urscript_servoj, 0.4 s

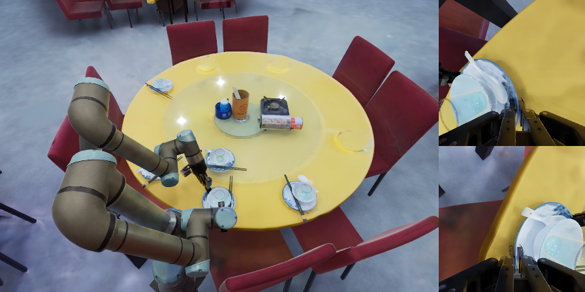R joints 39 -113 160 -135 -64 -3, 318 -239 33, 33 31 -89, 65 61 45, 7. L joints 47 -69 125 -163 -117 -32, 394 -102 33, -13 -48 -87, 23 84 -50, 8. Camera -96 -548 1127, 52 40 -76, 59 -80 -1
servoj([0.6884, -1.9732, 2.7859, -2.3632, -1.1167, -0.0574]) # right
rq_move(235) # right
servoj([0.8118, -1.2016, 2.1898, -2.8421, -2.0347, -0.5511]) # left
rq_move(232) # left

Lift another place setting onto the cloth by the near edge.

servoj([0.6801, -1.9859, 2.7858, -2.3457, -1.1147, -0.0685]) # right
rq_move(197) # right
servoj([0.8118, -1.2013, 2.1933, -2.8497, -2.0330, -0.5605]) # left
rq_move(196) # left
